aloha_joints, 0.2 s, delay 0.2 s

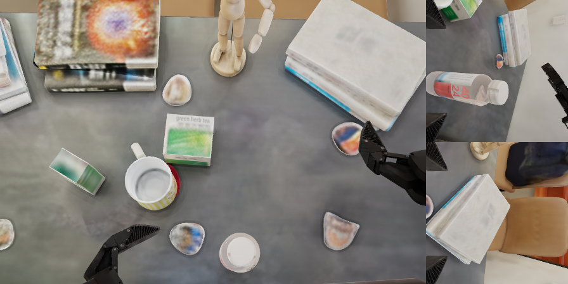R joints 27 -22 -18 -158 -57 72 -29, 369 -237 198, 79 9 -61, 13 -99 2, 108. L joints 73 77 -2 -141 19 -9 8, 155 84 141, 47 -77 -44, -84 -54 4, 108. Camera 150 43 849, 26 1 -97, 3 -100 0
[1.269, 1.340, -0.042, -2.467, 0.331, -0.151, 0.141, 1.00, 0.466, -0.386, -0.316, -2.764, -0.987, 1.257, -0.508, 1.00]

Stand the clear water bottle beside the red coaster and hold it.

[0.931, 1.174, -0.290, -2.391, 0.202, -0.117, -0.131, 1.00, 0.466, -0.386, -0.316, -2.764, -0.987, 1.257, -0.508, 1.00]
